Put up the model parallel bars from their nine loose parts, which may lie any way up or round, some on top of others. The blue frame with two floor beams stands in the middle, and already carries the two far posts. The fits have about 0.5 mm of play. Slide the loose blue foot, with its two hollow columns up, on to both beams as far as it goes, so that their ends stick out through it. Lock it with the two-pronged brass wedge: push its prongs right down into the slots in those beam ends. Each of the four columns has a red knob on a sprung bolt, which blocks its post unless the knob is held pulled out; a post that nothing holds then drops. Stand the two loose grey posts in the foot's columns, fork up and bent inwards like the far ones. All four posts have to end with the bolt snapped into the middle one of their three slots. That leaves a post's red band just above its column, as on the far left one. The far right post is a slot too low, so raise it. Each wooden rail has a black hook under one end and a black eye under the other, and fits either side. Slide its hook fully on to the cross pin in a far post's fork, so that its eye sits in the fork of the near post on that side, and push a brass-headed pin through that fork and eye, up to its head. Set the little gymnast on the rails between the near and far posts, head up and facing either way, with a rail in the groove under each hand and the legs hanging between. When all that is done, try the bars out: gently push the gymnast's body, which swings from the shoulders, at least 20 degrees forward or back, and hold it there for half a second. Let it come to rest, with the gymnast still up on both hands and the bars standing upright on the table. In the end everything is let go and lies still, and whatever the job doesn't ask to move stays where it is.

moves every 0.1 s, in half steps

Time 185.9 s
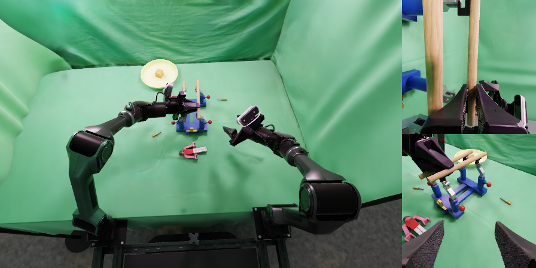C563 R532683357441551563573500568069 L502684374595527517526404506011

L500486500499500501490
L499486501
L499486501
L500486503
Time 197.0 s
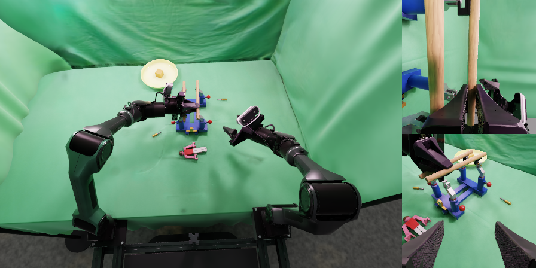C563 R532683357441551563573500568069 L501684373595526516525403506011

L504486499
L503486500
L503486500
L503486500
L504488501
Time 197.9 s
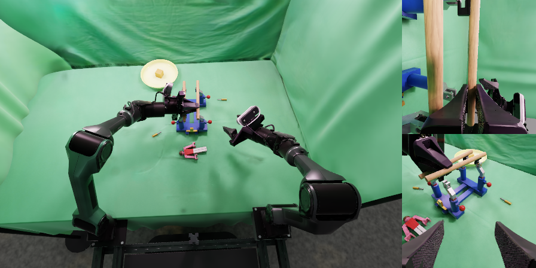C563 R532683357441551563573500568069 L501683373595526516525403507011

L503492500
L501494501
hold
hold
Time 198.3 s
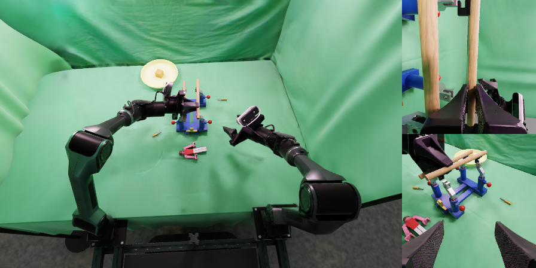C563 R532683357441551563573500568069 L501683374595526516525403506011

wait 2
L499504499503504494490
L499504499503504494490
L500504500
L500510503
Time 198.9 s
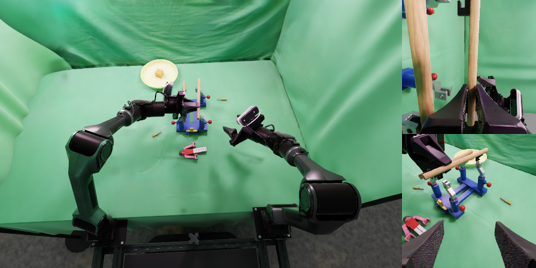C563 R532683357441551563573500568069 L501681373596523514523403503011

L499512504
L499512504
L499512504
L497510503
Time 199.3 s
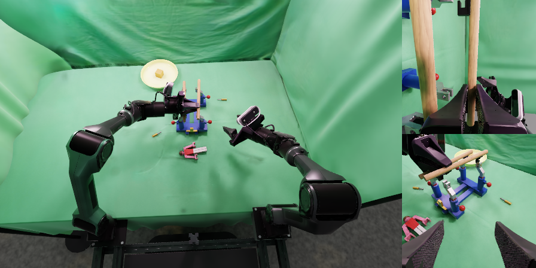C563 R532683357441551563573500568069 L501682373596523514523403504011

L497506503
hold
hold
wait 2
L500502503500502497490
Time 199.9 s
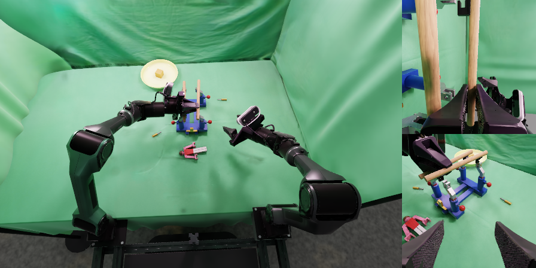C563 R532683357441551563573500568069 L501683373596523514523403504011

hold
hold
hold
hold
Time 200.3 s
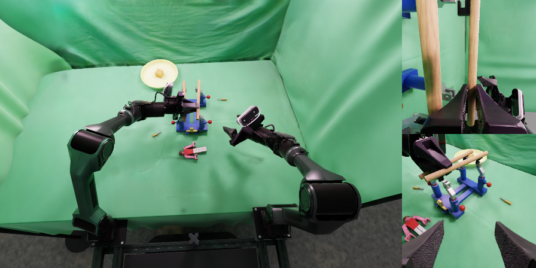C563 R532683357441551563573500568069 L501683373597522513522403503011

hold
L501504501
L500504500
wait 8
L501502501497494503490
L501502501497494503490
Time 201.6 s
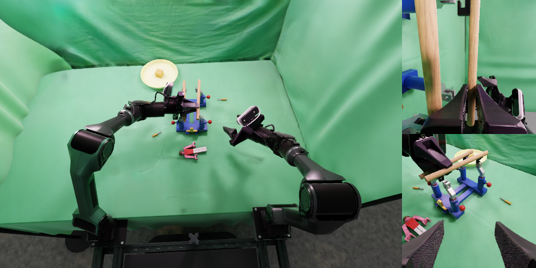C563 R532683357441551563573500568069 L501683373597522513522402503011

hold
hold
hold
hold
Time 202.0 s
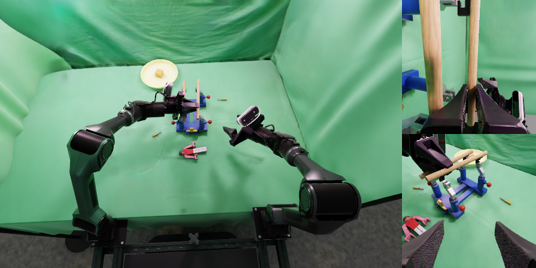C563 R532683357441551563573500568069 L501683374596523515523403504011

hold
hold
hold
hold
L503500500500498503490
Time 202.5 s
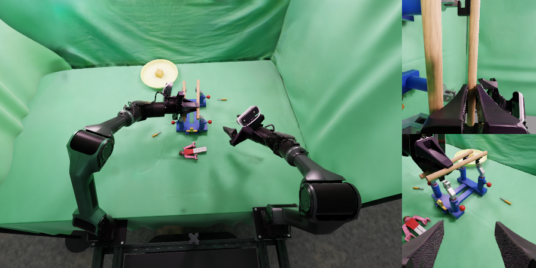C563 R532683357441551563573500568069 L501683374596524516523403505011

hold
hold
hold
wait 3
L504500499500498500490
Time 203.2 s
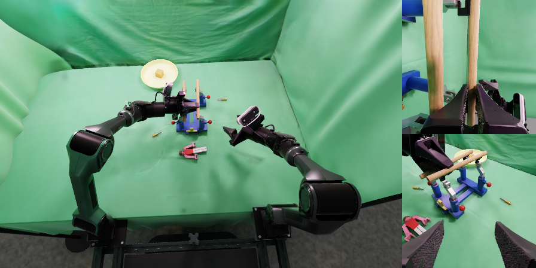C563 R532683357441551563573500568069 L501684374595525517524403505011

L507502499501496501490
L507502499
L506502497
L503502497
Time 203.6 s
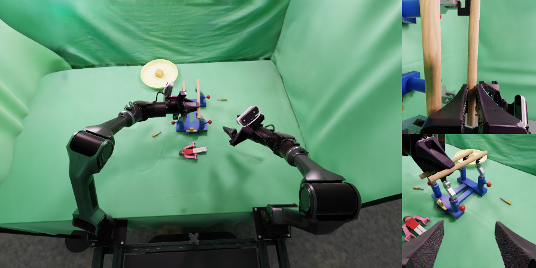C563 R532683357441551563573500568069 L502684374595526518526403505011

hold
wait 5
L497500497500502503490
L493500499
L493502499
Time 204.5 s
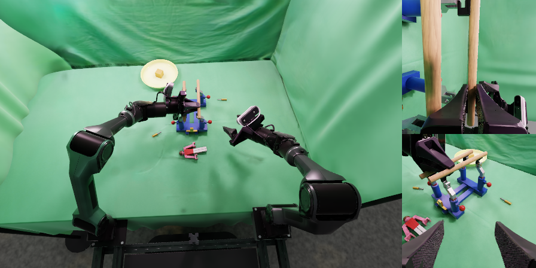C563 R532683357441551563573500568069 L502684374595526518525404506011

L493502499
L493502499504504504490
L493502499504504504490
L493502499504504504490
L494502500
L496500499
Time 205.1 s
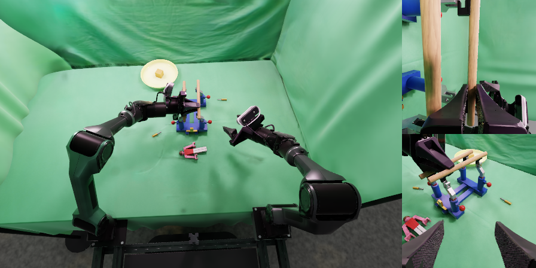C563 R532683357441551563573500568069 L502684374595527517526404506011

hold
hold
hold
hold
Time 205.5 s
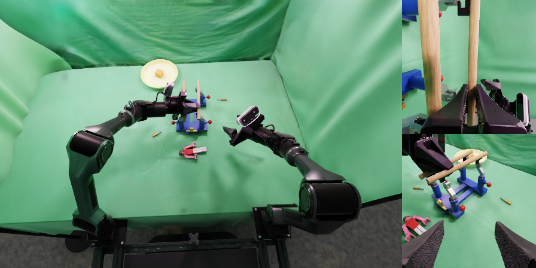C563 R532683357441551563573500568069 L502684373595528516527404504011

hold
L500494503499498501490
L501488501
L501490501
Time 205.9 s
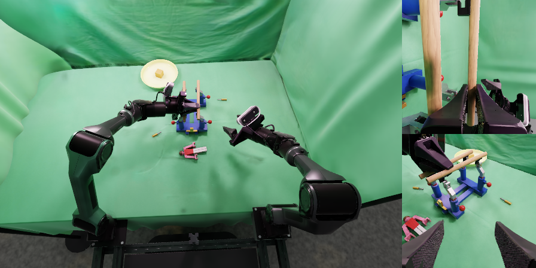C563 R532683357441551563573500568069 L501684373595528516528404505011

L504490501
L504490501
L503490503
L503490503
L503490503
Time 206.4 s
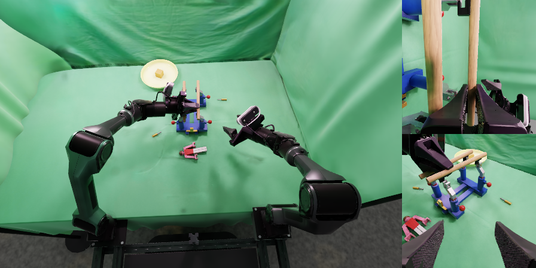C563 R532683357441551563573500568069 L501684374594529516528404506011

L503490503
L501490501
L503494500
hold
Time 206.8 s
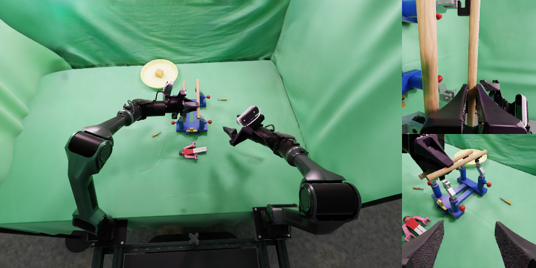C563 R532683357441551563573500568069 L501683374594529517528404505011

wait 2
R503488503504506501500 L501482499500502503490
R506476506507510504500 L501466499
R490498524506518503463 L500464497
R475528540500524500463 L499470496
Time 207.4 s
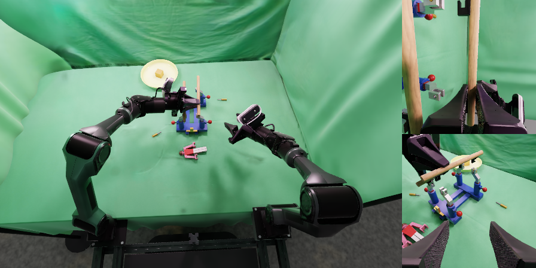C563 R531680359444547568577499564046 L502677374594529517528404505011

R485552561490536493477 L499486496
R506564574479546487500 L499498499
R527554586467558487500
R539544589458564492500 L499504499
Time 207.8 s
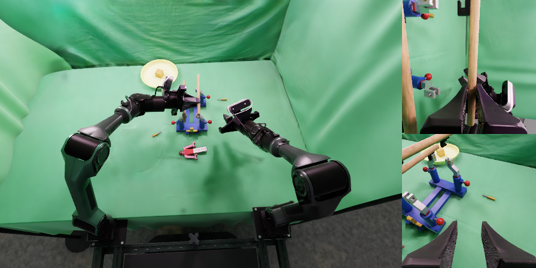C563 R532689371466558574591501541032 L502676374594529517529404505011

R527524580443564509500 L499506499
R513510569435562523500 L499506499
R466478548430544546500 L500504500
R431452533428530564500
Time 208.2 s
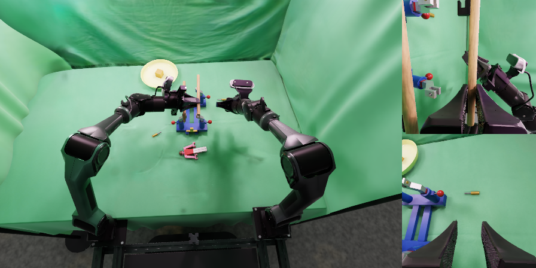C563 R533688384479577560597523504032 L501676374594530516529404505011

R401428515440504570500
R383412505450488571500
R390418495466478560500
R402428491476476550500
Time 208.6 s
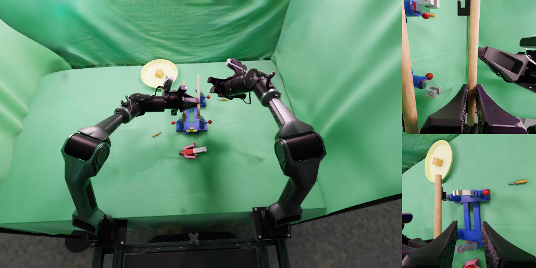C563 R515674386448576539582557496032 L501676374594530516529405505011

R426456492486480534500
R442478496492484523500
R465494499494490511500
R477500497497492506500
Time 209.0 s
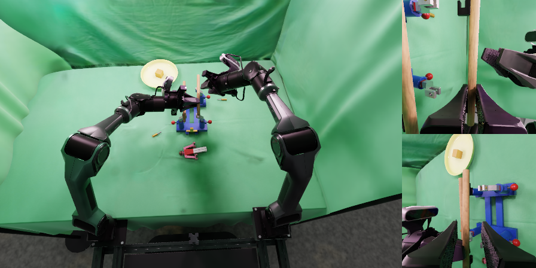C563 R508670387437571531574567497032 L501676374594530516529405505011

R487502496499494501500
R490500496
R490500496
R491500494
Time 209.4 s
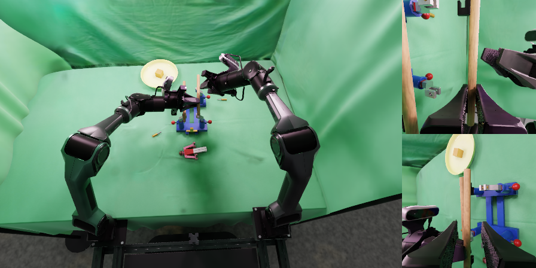C563 R507670387436571531574567498032 L501676374594530516529405505011

R493500496
R494500497
hold
hold
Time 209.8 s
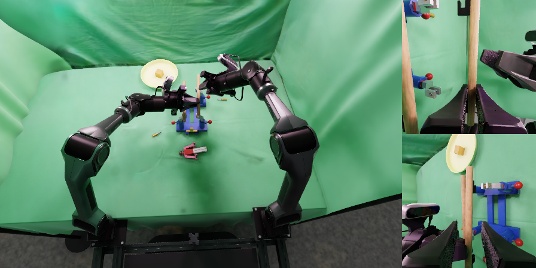C563 R506670386436571530574567499032 L501676374594530516529405505011

hold
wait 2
R492510509500500503500
R482518516501502504500
R482520516
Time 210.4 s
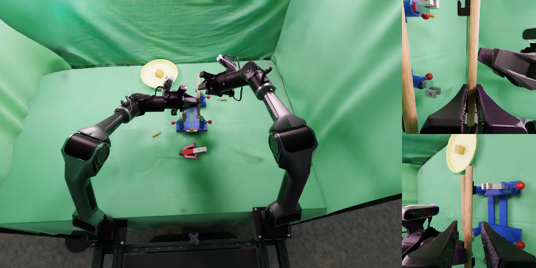C563 R505672387435570529573568499032 L501676374594530516529405505011

R483518517
R485516516
R486514514
R492508511
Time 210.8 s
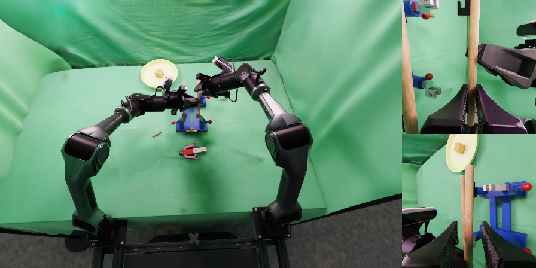C563 R502675388435570529573569499032 L501676374594530516529405505011

R492506511
R492506511
R490508513
R490510513
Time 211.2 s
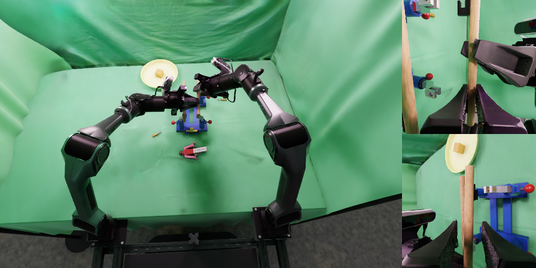C563 R500676389435570529573569499032 L501676374594530516529405505011

R492506511
R496502510
R500498508
R501498507
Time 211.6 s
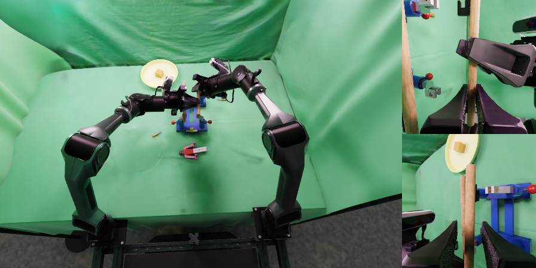C563 R499677389435570529573569499032 L501676374594530516529405505011

R501498507
R501498507
R501498504
hold
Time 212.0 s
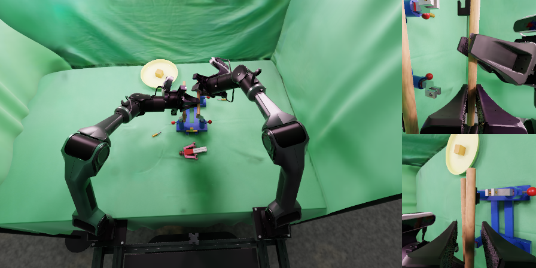C563 R499677390435570530573569499032 L501676374594530516529405505011

hold
hold
R500500500499500501473
R500500500499500501473
R500500500499500501488
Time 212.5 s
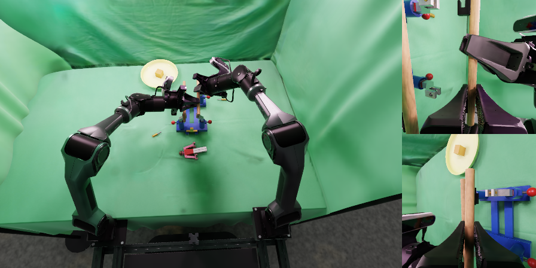C563 R499677390435569530573569499012 L501676374594530516529405505011

R501500499500500500494
R501500499500500500494
R500500500500500500494
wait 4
L499500499500500500516
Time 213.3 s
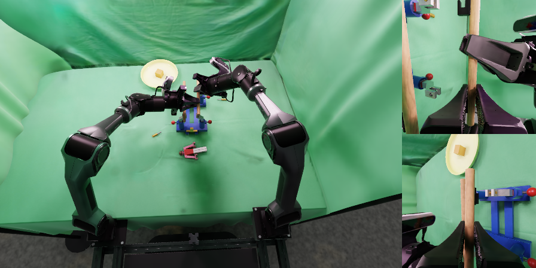C563 R499677390435569530573569499012 L501676374594530516529405505013

L499500499500500500516
L499500499500500500512
hold
hold
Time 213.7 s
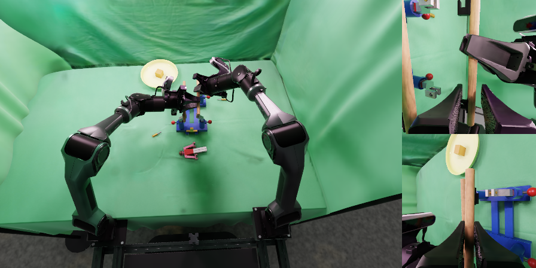C563 R499677390435569530573569499012 L501676374594530516529405505026

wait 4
L489496497
L477490494500502503500
R500504497501498490490 L453482490
R499508496504498482490 L432476489
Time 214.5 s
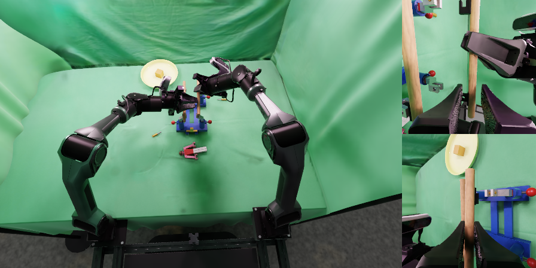C563 R499677390436571531574567499012 L497675373594531516531405504026

R497522494507498473490 L438462495499498507500
R496536496507498470490 L453450499497494514500
R497536500507500479490 L439478505499482533540
R499534504506500489490 L418508512503472548540
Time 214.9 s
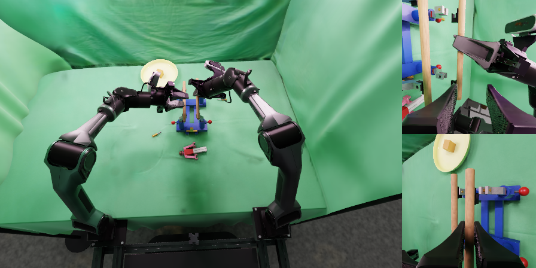C563 R499682389445578532582557502012 L488670372589541519541409506050

R501522504503500494490 L391542522507464561529
R501514501 L371564525510460564510
R500508500 L359570524516460566500
R500506500 L352564519522462566500
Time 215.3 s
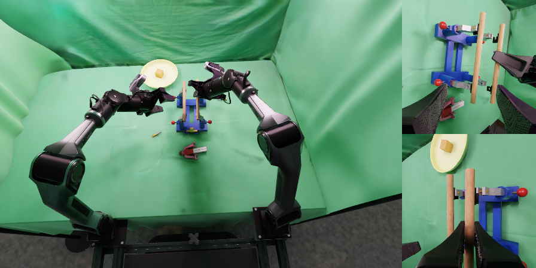C563 R499683389446578532583556502012 L469680373564567537569428511069

R500506500 L343552514529466568500
R500506500 L337542511534470568500
R501506499 L339520510544476569500
R501504499 L342502510550480569500
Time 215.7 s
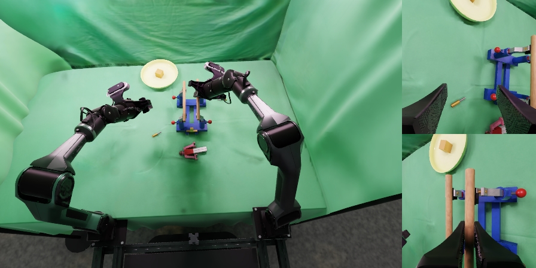C563 R499684389447578532583556502012 L443688373529577557590458511069

L366474508557492565500
L388454508561500560500
L435442503561516549500
L472436497560526539500
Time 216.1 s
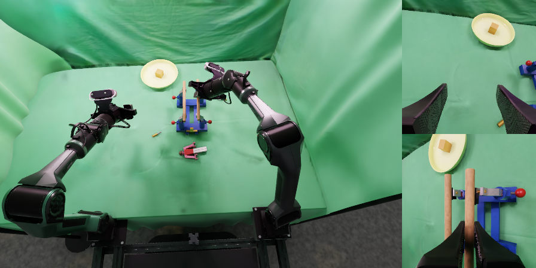C563 R499684389447578532583555502012 L426683373507562578599488500069

L514446483551540528500
L544456470544550518500
L572480447526562508500
L590498429513568504500
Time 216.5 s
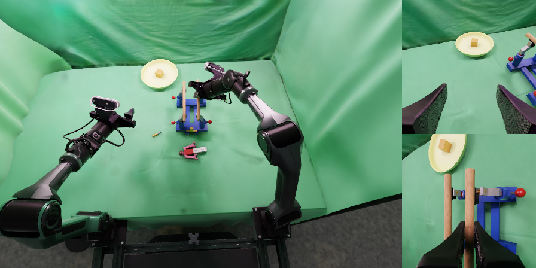C563 R499684389447578532583555502012 L432678367524546585596504471069

L584516420499562499500
L573526420489554497500
L552526436487538496500
L536522449487528496500
